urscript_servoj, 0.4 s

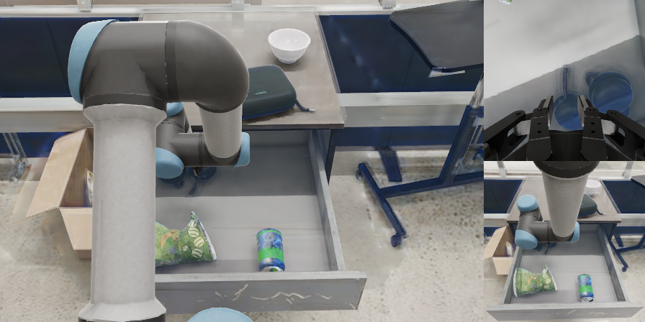R joints -181 -40 101 -166 -96 203, 675 92 -111, 25 -11 -96, 42 91 0, 32. Camera -283 -12 829, 72 -3 -69, -4 -100 0
servoj([-3.1649, -0.6938, 1.7670, -2.8977, -1.6808, 3.5416])
rq_move(160)

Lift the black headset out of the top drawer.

servoj([-3.1843, -0.5753, 1.7042, -2.9626, -1.6575, 3.4524])
